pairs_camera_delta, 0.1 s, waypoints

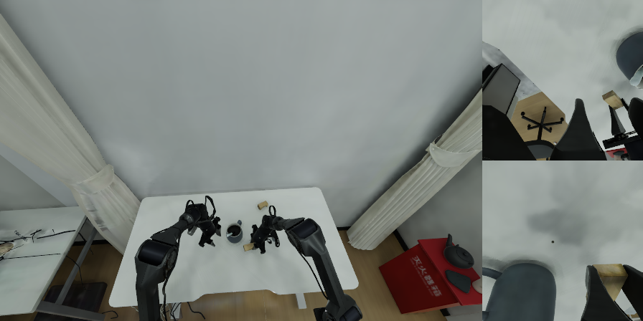R 67 443 1029, -29 73 62, 27 68 -68, 28. L -123 372 930, 26 76 60, 45 -64 62, 49. Camera 1117, -1 -69 -73

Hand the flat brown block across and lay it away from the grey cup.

R: position x=-41 y=-9 z=-53 rotation rx=-9.5 ry=+0.9 rz=+8.9 grip=-16 | L: position x=+24 y=+7 z=-13 rotation rx=-7.2 ry=-13.1 rz=-13.5 grip=-1
